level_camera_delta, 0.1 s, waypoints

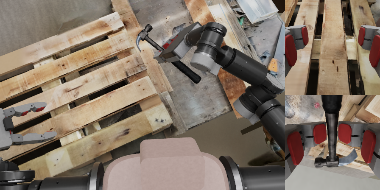R 75 993 519, -29 90 32, -66 5 -75, 15. L -375 980 215, 70 64 32, 40 2 -92, 106. Camera 1213, -1 95 31, 100 1 0

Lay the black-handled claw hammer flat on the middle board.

R500498502500501500499 L500499500499500499500
